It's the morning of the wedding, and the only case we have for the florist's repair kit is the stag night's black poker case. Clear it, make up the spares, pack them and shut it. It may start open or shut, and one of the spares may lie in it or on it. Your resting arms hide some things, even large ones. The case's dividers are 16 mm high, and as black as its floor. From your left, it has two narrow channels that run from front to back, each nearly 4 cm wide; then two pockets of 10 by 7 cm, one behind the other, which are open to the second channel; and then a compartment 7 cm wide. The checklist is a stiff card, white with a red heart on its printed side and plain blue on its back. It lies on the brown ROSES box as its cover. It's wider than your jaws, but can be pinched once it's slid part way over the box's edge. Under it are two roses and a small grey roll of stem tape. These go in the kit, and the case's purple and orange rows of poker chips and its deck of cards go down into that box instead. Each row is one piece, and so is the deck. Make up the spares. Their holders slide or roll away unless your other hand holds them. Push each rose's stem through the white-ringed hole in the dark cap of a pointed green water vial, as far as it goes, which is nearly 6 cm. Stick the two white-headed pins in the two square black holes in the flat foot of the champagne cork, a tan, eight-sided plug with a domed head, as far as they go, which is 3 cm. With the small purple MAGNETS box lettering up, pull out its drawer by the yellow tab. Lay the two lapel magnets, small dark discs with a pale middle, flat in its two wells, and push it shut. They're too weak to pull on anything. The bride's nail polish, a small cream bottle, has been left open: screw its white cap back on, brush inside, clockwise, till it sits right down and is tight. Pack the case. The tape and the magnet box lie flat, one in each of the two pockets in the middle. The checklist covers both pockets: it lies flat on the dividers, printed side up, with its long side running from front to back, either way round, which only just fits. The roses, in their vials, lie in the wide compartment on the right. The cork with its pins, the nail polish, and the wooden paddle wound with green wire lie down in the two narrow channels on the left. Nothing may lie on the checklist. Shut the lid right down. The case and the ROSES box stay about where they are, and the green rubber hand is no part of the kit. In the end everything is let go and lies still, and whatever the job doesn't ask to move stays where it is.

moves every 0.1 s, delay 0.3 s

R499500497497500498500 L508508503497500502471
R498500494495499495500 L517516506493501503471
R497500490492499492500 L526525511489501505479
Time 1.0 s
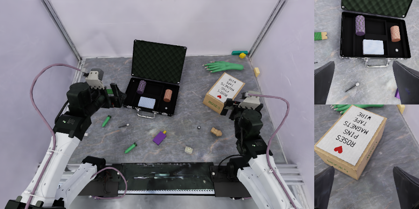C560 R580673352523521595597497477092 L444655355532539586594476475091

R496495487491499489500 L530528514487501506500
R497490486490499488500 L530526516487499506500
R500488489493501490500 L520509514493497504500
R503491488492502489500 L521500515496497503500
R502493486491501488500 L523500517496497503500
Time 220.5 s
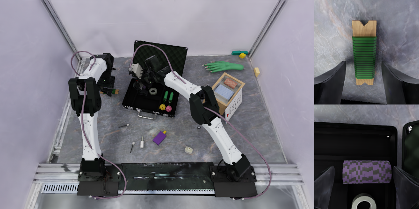C560 R462704398425563522522492597091 L416714396466594500504501600054

R500507500
R500506500
R500505499
R500506499
R500507499
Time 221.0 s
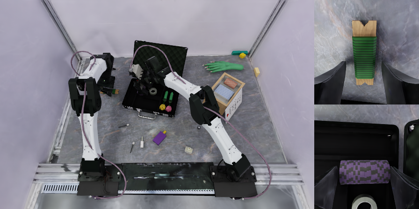C560 R461705398425562522522492597080 L416714396466594500504501600054

R500506500
R500505500
R500504500500501500460
R500504500500500499460
R500503500500500499460
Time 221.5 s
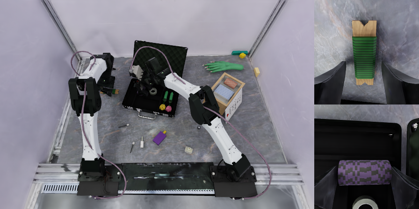C560 R461707398425562522522492597080 L416714396466594500504501600054

R501503501500501499460
R501503501500501499460
R502503501
R502503501
R502503501
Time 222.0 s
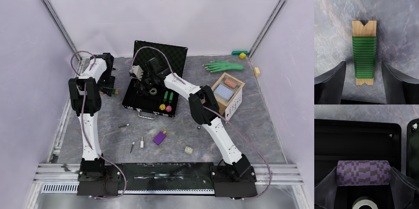C560 R461707398425562522522492597077 L416714396466594500504501600054

R501503500
R501503500
R501503500
R502503501
R502503501
R502503501
R501503500
R501500500 L500500500500500500460
R500497500 L500500500500500500460
R499490500 L500500500500500500460
R499483500 L500500500500500500470
R499471500500500500490 L500494500500500500470
R497459501502499502490 L500488500500500500470
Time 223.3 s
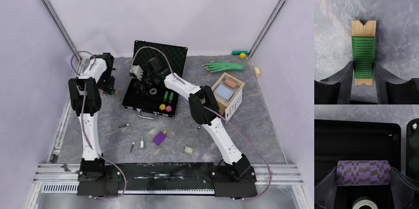C560 R461707398425562523522492597077 L416714396466594500504501600031

R494452502504498505490 L500479500
R494448503506498507490 L500474498
R503447501506503507490 L500480494
R512443499506508507490 L500489491496500500490
R524437496506514507490 L500497489495500500490
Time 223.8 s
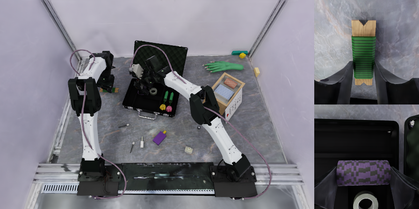C560 R463705398427565522524493597077 L416709399466594503504498600031

R531431497507519507490 L500498490496500500490
R525433504508518509490 L500498493
R524431511511519510490 L500499494
R524432515512521511490 L500499495
R521439513511519510490 L500499496
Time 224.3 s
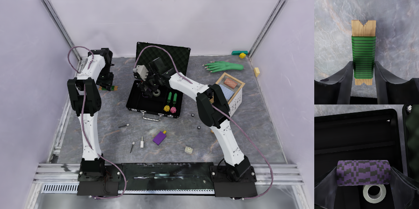C560 R474700390434569530538496592077 L416707398466594502504499600031

R524438511510520510490 L500499498
R524435512512520511490
R522439512511518511490
R527441511511520510490
R529442512512522510490
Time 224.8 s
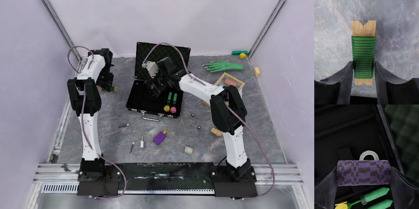C560 R486692389444569546558494581077 L416707397466594500504501600031

R524450510511519509490
R527454509510521509490
R530457510511522509490
R525462510510519509490
R529462510510521508490
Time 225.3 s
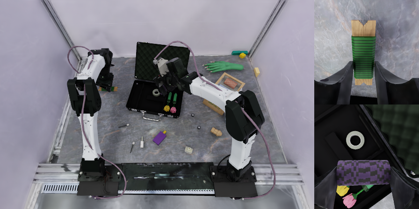C560 R499686387455567559576493565077 L416706397466594500504501600031

R531460511511523509490
R525462510511519508490
R530462509511521508490
R533462510512523508490
R527466510511519507490
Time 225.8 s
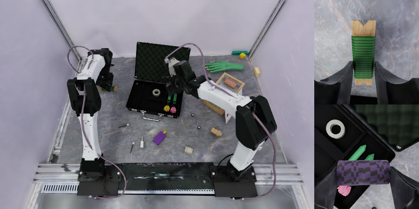C560 R513685384471568568589493545077 L416706397466594500504501600031

R532467509510521506490
R534467508510523506490
R529470507509520506490
R535472504508522505490
R539472503508524505490
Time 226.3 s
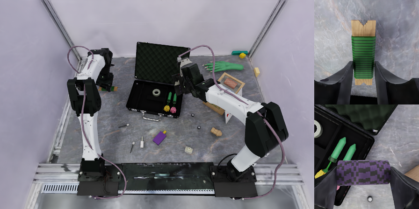C560 R525683383486565574597493523077 L416706397466594500504501600031

R532475504508520504490
R537476502507522503490
R540476502507524503490
R533477502507520503490
R539478500507522503490
